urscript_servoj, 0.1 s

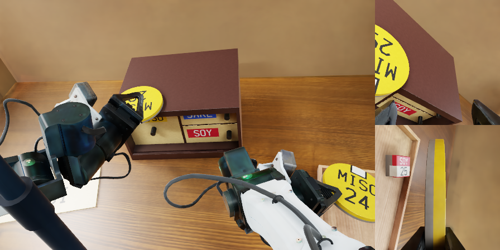R joints 25 66 32 -45 68 -10, 229 -317 154, 46 -81 -38, 15 -35 93, 12. L joints -46 63 42 7 -38 -57, 318 66 288, 97 -13 -19, 6 -66 75, 58. Camera -116 -201 700, 66 24 -71, 18 -97 -16
servoj([0.4313, 1.1535, 0.5633, -0.7786, 1.1803, -0.1809]) # right
rq_move(223) # right
servoj([-0.8107, 1.0911, 0.7259, 0.1155, -0.6618, -0.9952]) # left
rq_move(99) # left

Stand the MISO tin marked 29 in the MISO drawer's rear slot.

servoj([0.3545, 1.1548, 0.4241, -0.7220, 1.1774, -0.1317]) # right
rq_move(255) # right
servoj([-0.8751, 1.1093, 0.6179, 0.2293, -0.8161, -1.1208]) # left
